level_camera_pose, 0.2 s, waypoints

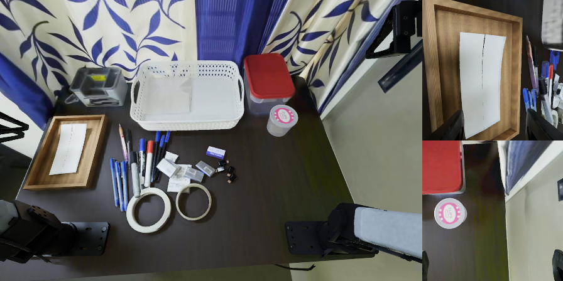R 323 210 289, -1 89 46, 100 0 1, 98. L -478 410 254, 61 73 30, 76 -65 4, 49. Camera 515, 0 88 48, 100 0 0
R581552322499589546600500501098 L380603313561573530576435504049

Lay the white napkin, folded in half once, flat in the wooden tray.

done
